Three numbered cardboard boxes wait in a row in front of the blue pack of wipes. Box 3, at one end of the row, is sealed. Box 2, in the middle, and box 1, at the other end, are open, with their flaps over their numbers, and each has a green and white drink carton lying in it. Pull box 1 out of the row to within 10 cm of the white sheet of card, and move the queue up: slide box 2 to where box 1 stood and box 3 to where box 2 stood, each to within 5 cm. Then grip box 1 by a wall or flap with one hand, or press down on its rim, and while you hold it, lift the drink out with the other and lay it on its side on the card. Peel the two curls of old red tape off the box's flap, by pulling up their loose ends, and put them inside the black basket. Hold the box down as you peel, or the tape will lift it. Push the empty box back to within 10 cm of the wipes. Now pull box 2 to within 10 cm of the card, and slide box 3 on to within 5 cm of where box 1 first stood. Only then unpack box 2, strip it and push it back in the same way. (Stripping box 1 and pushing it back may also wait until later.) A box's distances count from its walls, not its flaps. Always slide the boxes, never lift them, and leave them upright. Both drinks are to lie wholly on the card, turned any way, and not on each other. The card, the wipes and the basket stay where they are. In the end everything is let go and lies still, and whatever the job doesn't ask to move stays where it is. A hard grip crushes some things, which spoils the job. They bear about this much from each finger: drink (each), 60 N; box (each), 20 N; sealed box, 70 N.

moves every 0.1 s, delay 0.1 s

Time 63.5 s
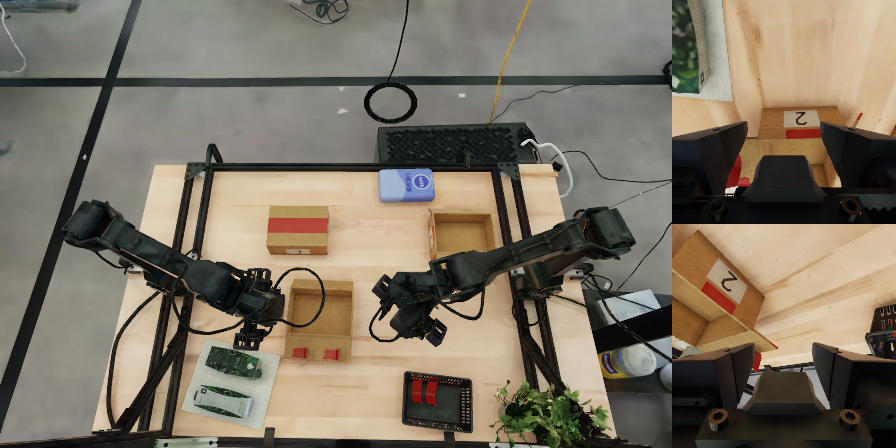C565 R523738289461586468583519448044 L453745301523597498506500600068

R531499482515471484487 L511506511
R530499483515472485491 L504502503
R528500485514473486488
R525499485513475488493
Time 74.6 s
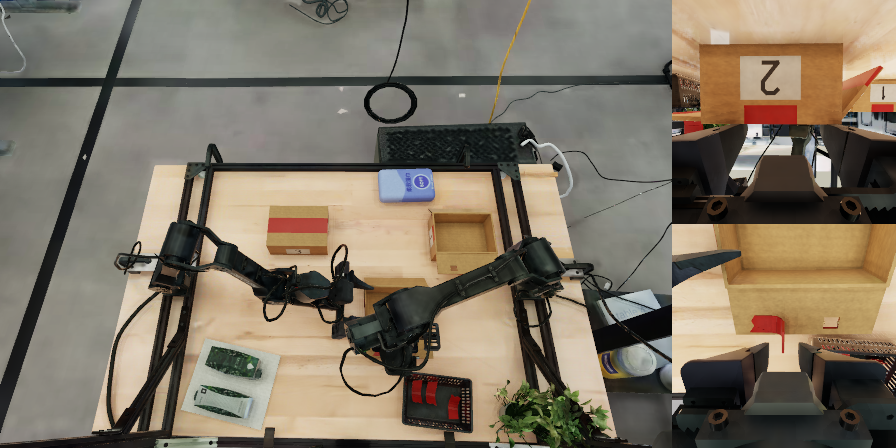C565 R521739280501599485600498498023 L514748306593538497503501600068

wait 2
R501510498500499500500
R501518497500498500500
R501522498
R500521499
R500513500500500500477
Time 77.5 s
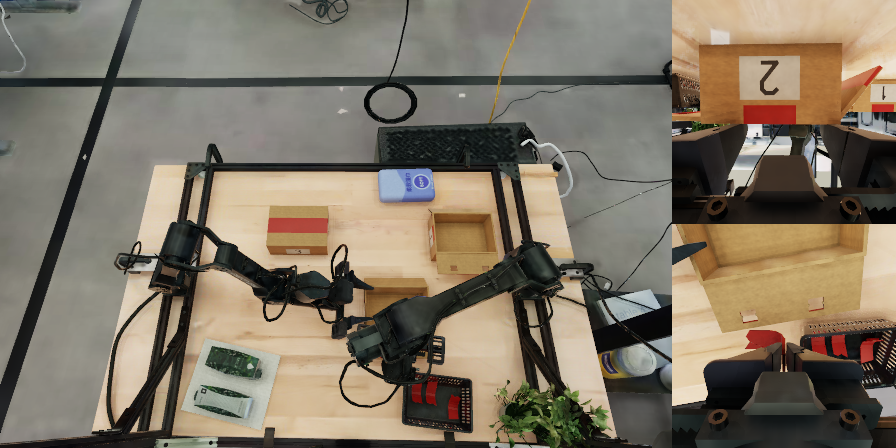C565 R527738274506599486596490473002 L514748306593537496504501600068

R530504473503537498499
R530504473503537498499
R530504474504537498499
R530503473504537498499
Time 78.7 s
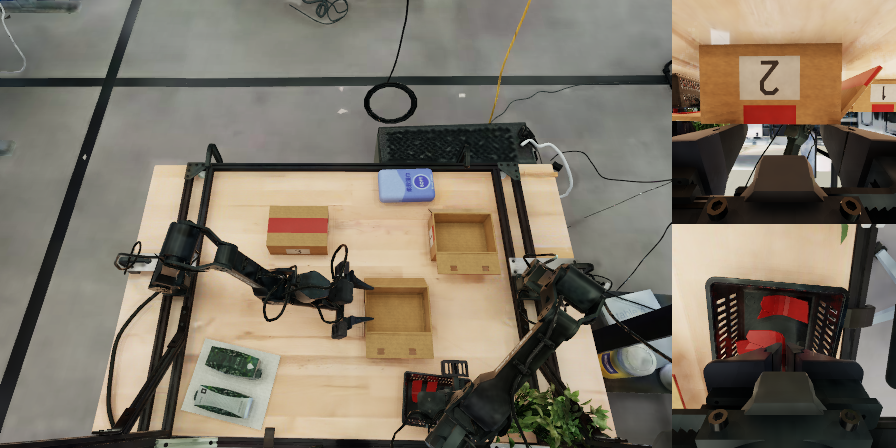C565 R555755249500600500491500400002 L514748306593537496504501600068

R499514499
R499505500
hold
hold
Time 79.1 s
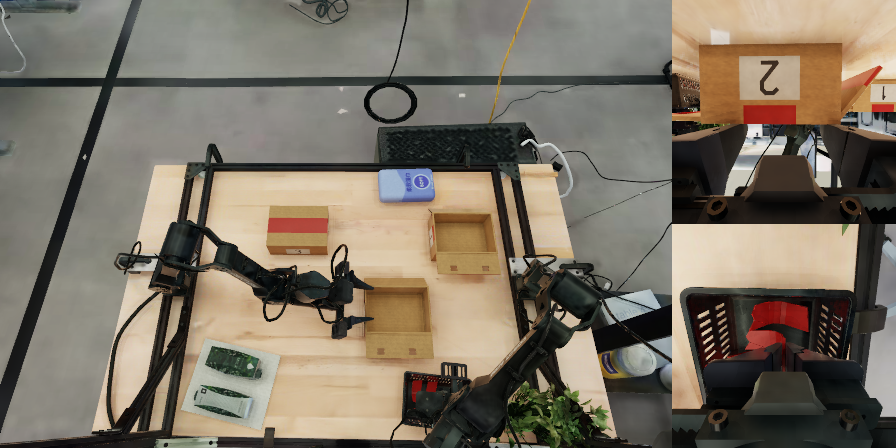C565 R555759249500600500491500400002 L514748306593537496504501600068

hold
hold
R500500500500500500523
R500500500500500500523
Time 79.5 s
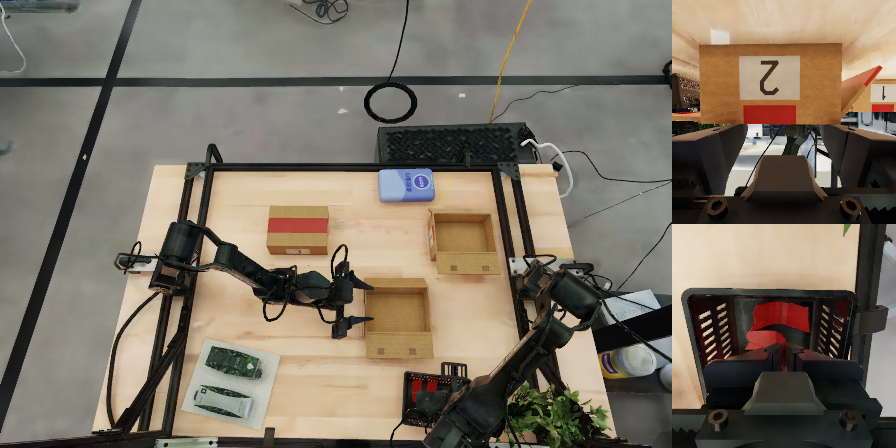C565 R555759249500600500491500400006 L514748306593537496504501600068

R500500500500500500517
hold
hold
hold
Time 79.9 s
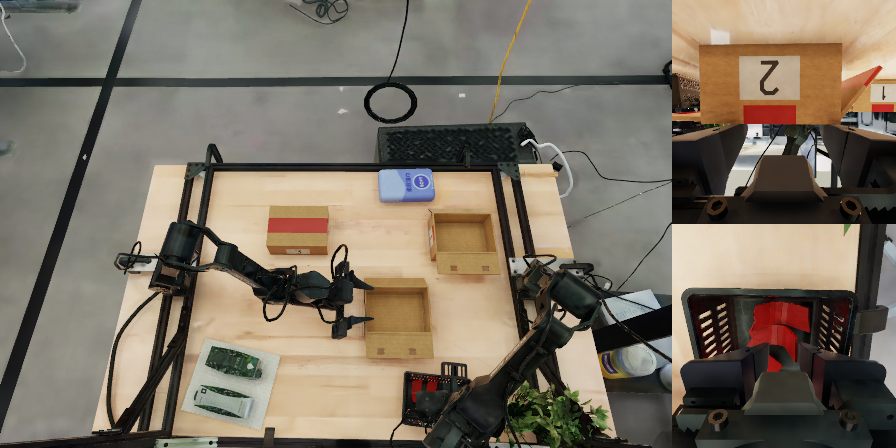C565 R555759249500600500491500400023 L514748306593537496504501600068

hold
R500485500 L494489500
R500471501 L488476500
R498460508500504500500 L473471504500500500505
R495459516500508500500 L462469506500500499505
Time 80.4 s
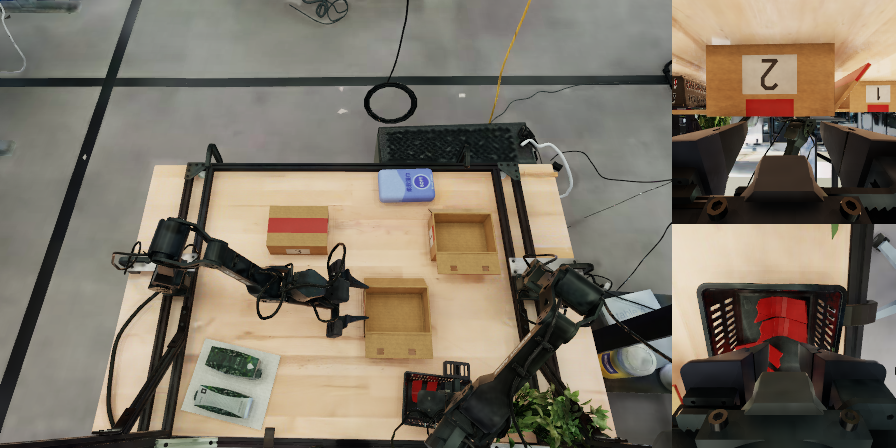C565 R555751250500600500490500400023 L509745306591541497504500600069

R488472532500521500513 L449476509500500500506
R482487545500532500513 L444478510
R480497554500538499518 L442481511500499499505
R479499556500538500512 L443480511
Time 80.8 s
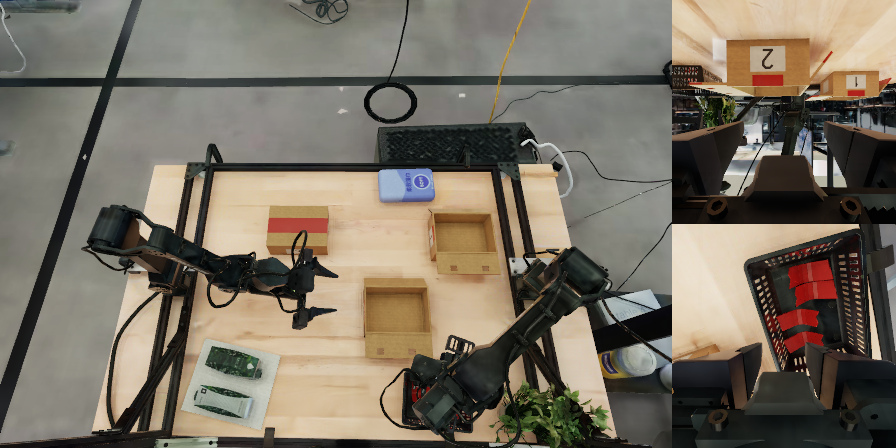C565 R549742265500600500453501412039 L486735310591541497503500600076

R479500556500538500517 L453483509
R478500556499538500511 L463486507
R478500556499537500517 L482490503
R478499556500537500511 L495494500
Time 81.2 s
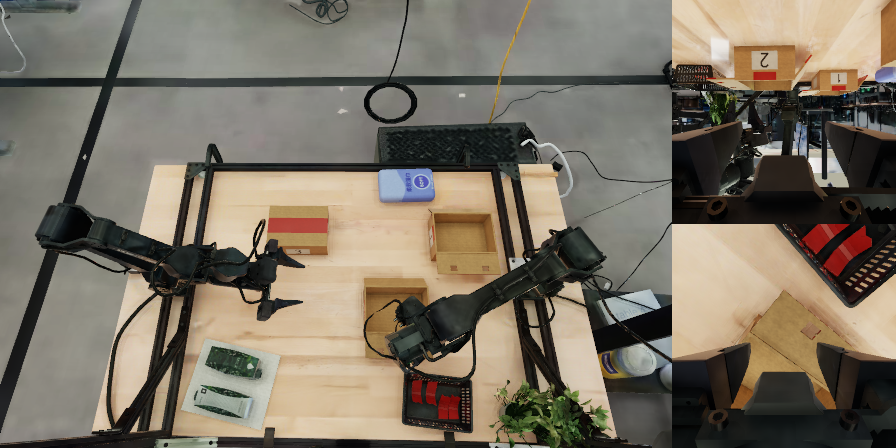C565 R539742287500600500415500448060 L470731314591542498502500600078

R480503555500537499516 L501494500
R480505552500536500511 L501495500
R483512540500527500510 L501496500
R487515527500517500500 L501496499
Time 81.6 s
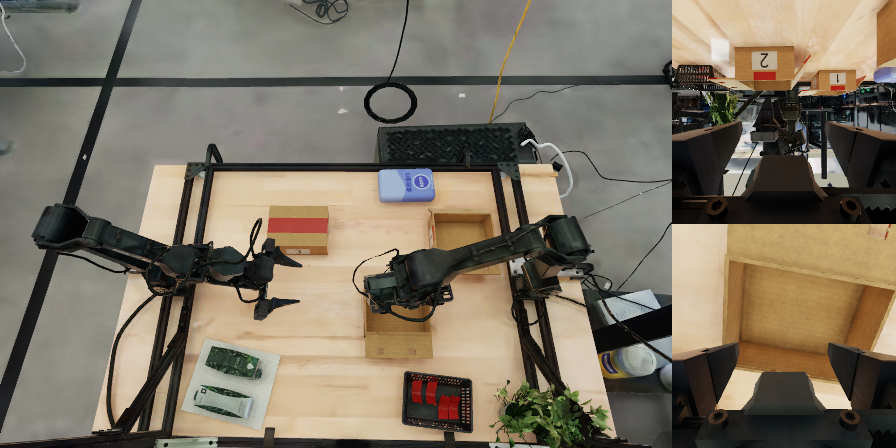C565 R531744307501600500400501494077 L470730314591541498502500600078

R493511512500507500500 L501496500
R498504504 L501497500
hold
hold
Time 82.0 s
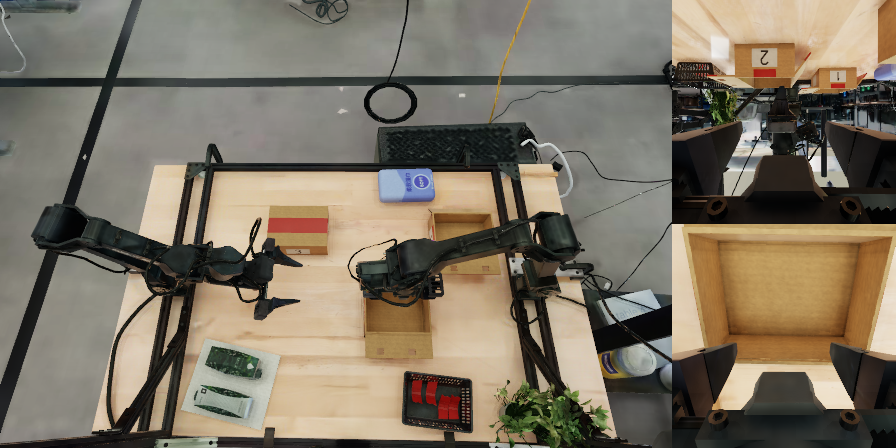C565 R529747309501600501400501498079 L471729313592540498502500600078

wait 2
R499511501
R498522502
R499524506
R500519510
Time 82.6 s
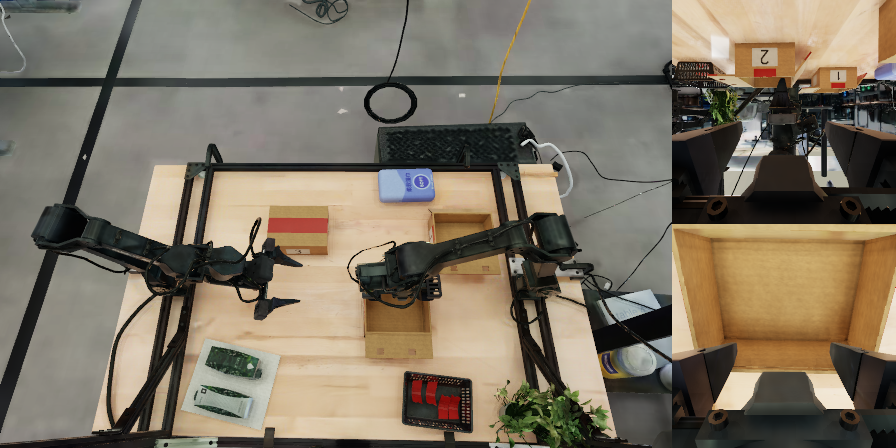C565 R529752310501600500400501499079 L471729313592540498502500600078

R500509521
R501503528
R501500539
R502500544
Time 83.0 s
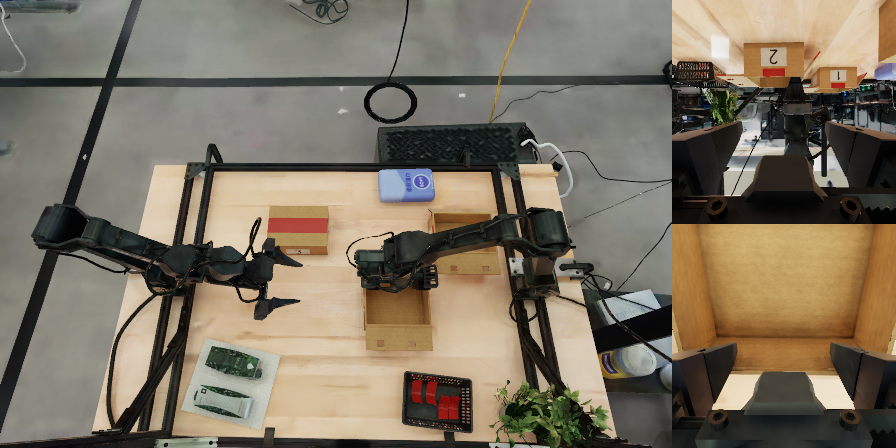C565 R529755321501600500400501499079 L471729313592540498502500600078

R502500547500501500500
R503500547
R502500547
R502500547
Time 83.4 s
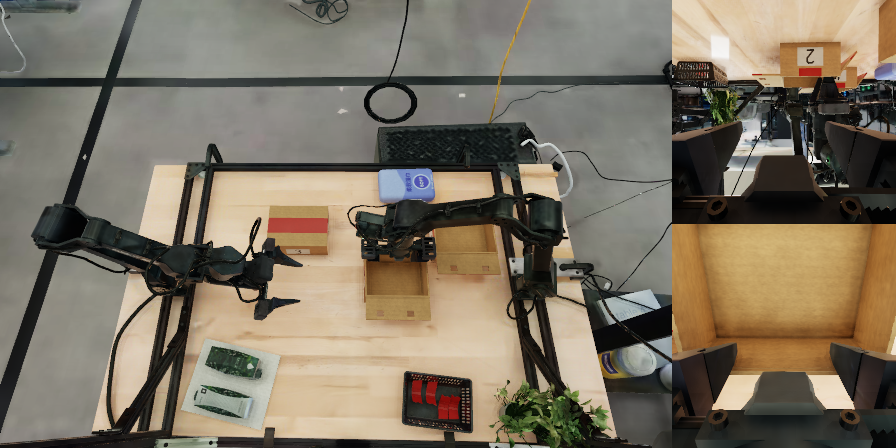C565 R530755340501600500400501500079 L471729313592540498502500600078

R502500547
R502500547500500500500
R502499543
R502500538501501500500
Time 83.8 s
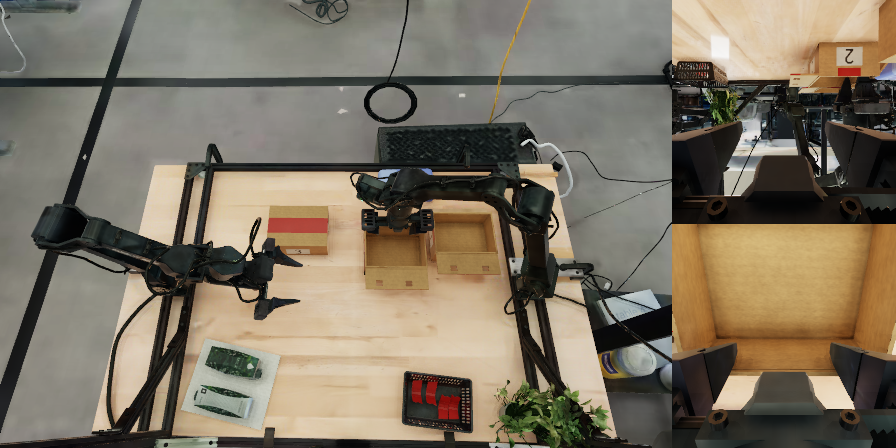C565 R530755356500600499400500500079 L471729313592540498502500600078

R501500521
R500500507
hold
hold
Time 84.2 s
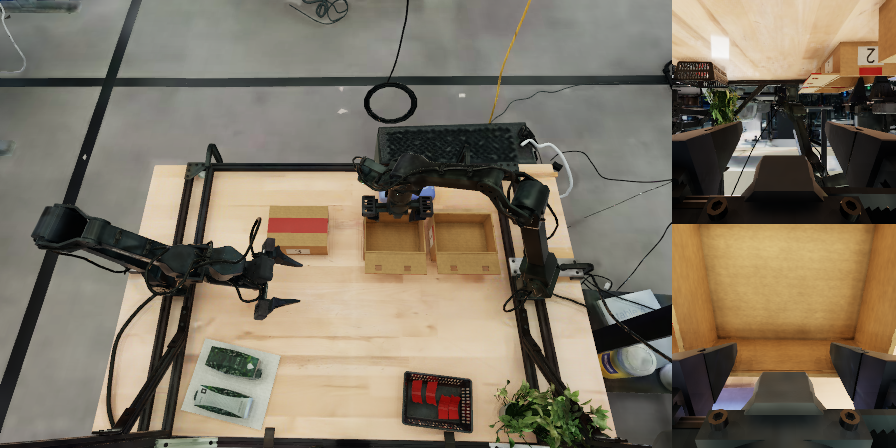C565 R530755363500600500400500501079 L471729313592540498502500600078

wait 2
R500487497500499500500
R500472496501498501500
R505461489502495501500
R511458483504493501500
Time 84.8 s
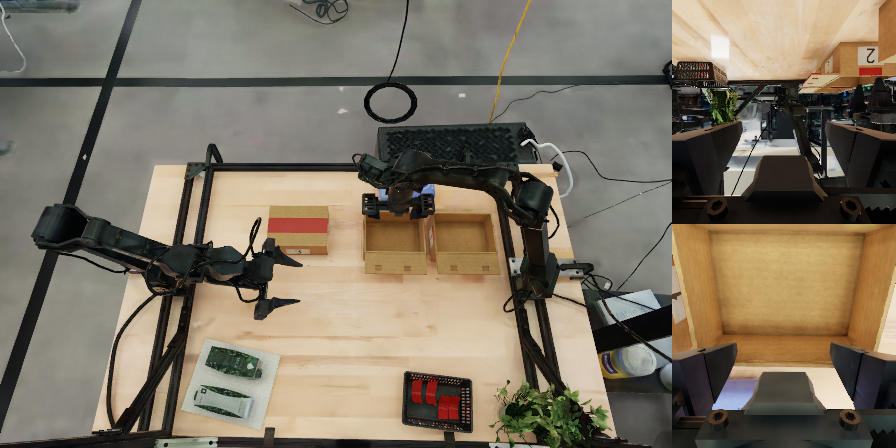C565 R530748362500600501400500499079 L471729313592540498502500600078

R524467471508488502500
R534478462511484502500
R540486457512482502500
R540486457512482503500
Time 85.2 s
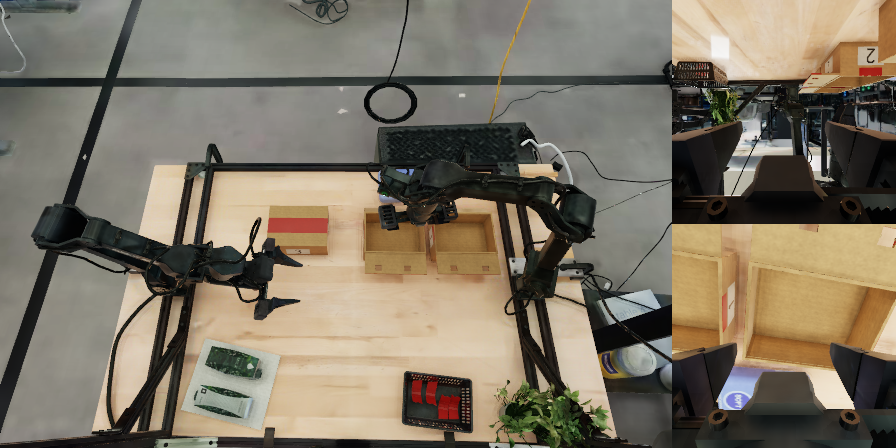C565 R543735348495599514402498478079 L471729313592540498502500600078

R540486458512482502500
R540487457512482502500
R533489465510485502500
R526492473508489502500
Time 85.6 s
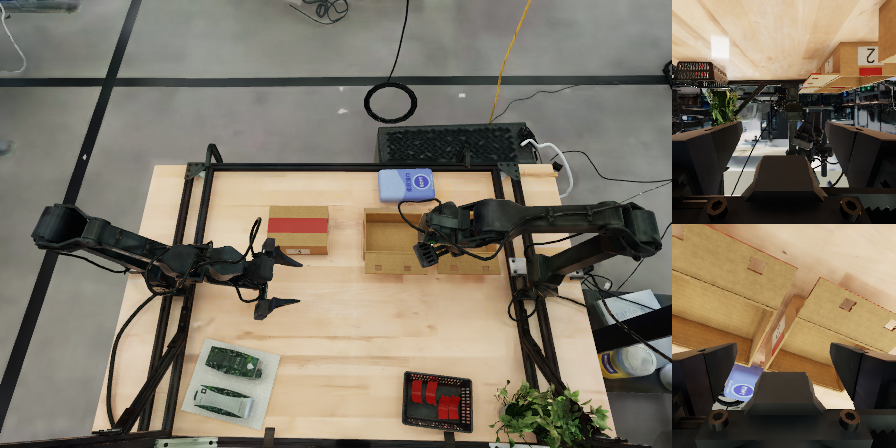C565 R559730332486595527411500454079 L471729313592540498502500600078

R513496487504495501500
R504499496
hold
hold
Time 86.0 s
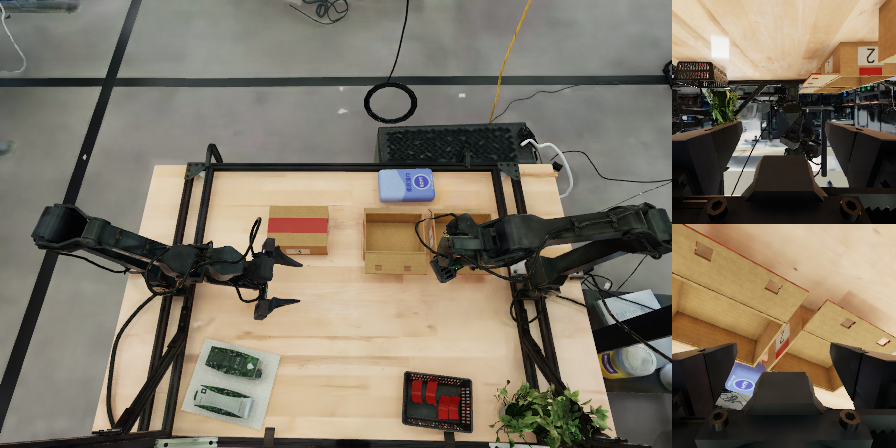C565 R562729329484594530413501451079 L471729313592540498502500600078

hold
hold
hold
hold
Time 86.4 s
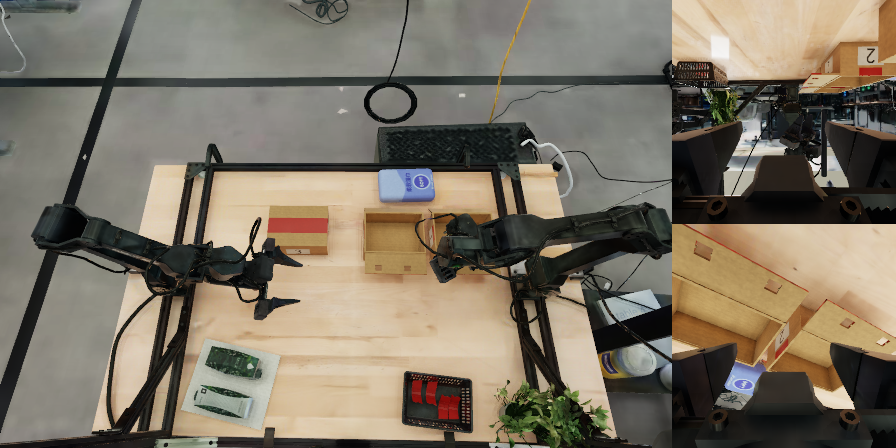C565 R562729329484594530413501451079 L471729313592540498502500600078

hold
hold
hold
hold
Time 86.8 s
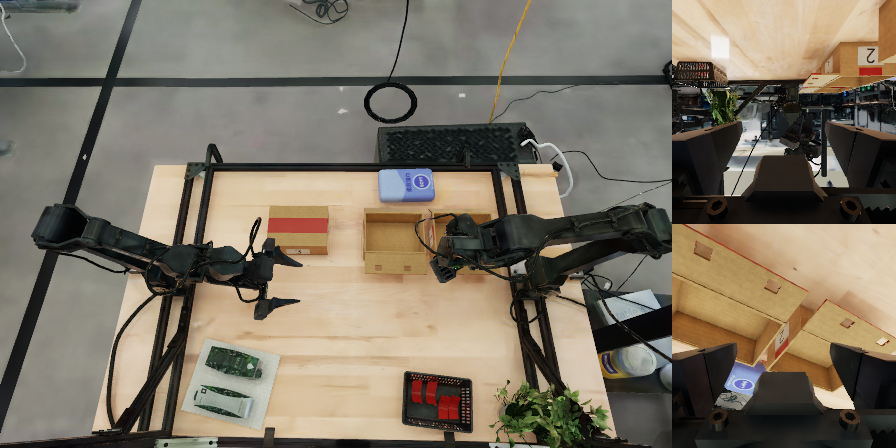C565 R562729329484594530413501451079 L471729313592540498502500600078

hold
hold
hold
hold
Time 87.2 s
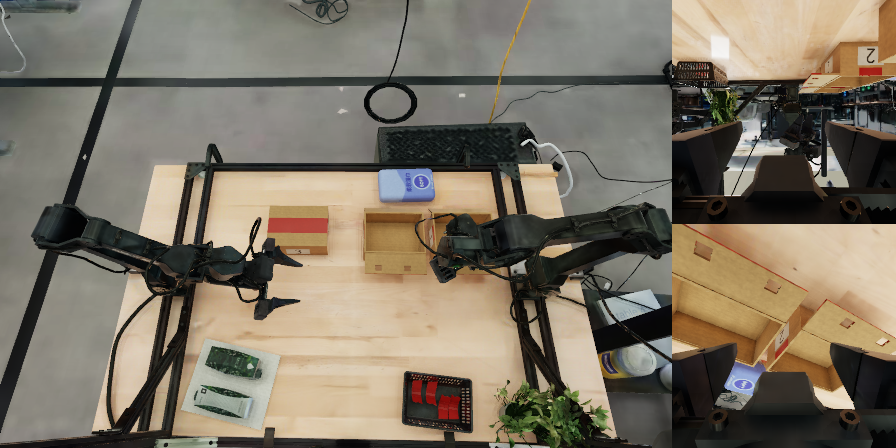C565 R562729329484594530413501451079 L471729313592540498502500600078

done
